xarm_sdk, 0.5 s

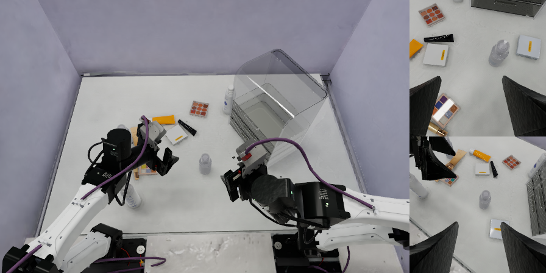R 141 -57 296, 77 54 -34, 58 -82 3, 57. L 269 129 186, 62 -70 -36, -74 -67 2, 86. Camera -154 24 951, 52 -2 -85, -2 -100 1
right.set_servo_cartesian([140.6, -57.3, 295.6, 175.4, -70.1, 39.7])
right.set_gripper_position(562)
left.set_servo_cartesian([269.2, 128.6, 186.2, 176.5, -68.8, -44.9])
left.set_gripper_position(850)

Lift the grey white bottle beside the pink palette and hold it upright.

right.set_servo_cartesian([118.2, -40.1, 269.0, 176.7, -71.2, 35.0])
right.set_gripper_position(553)
left.set_servo_cartesian([271.6, 94.9, 162.6, 177.7, -72.2, -73.5])
